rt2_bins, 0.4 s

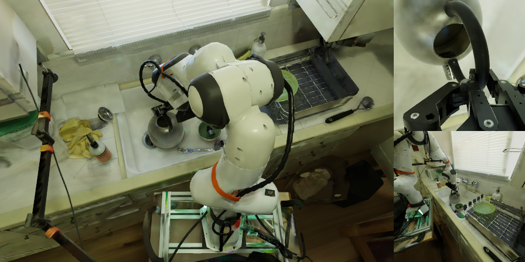R 440 268 60, 7 55 -83, -56 71 43, 19. Camera -174 107 1075, 45 0 -89, 0 -100 0

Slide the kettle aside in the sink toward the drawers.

0 101 161 125 130 125 156 255
